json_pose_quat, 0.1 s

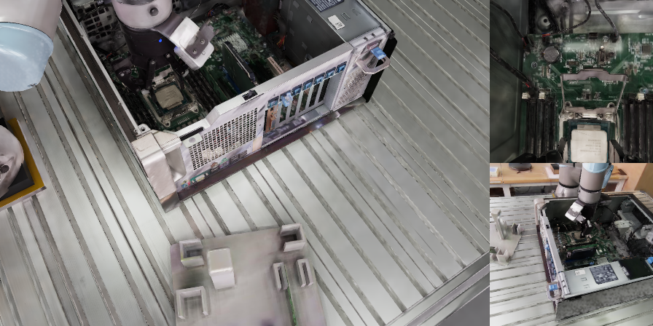R 328 -38 57, 0 0 -100, 100 -1 0, 49. Camera 217 -473 614, 24 39 -89, 85 -53 0
{"arm": {"position": [0.328, -0.038, 0.057], "rotation": [0.000, 0.711, 0.703, -0.001], "gripper": 0.049}}

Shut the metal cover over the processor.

{"arm": {"position": [0.329, -0.025, 0.089]}}
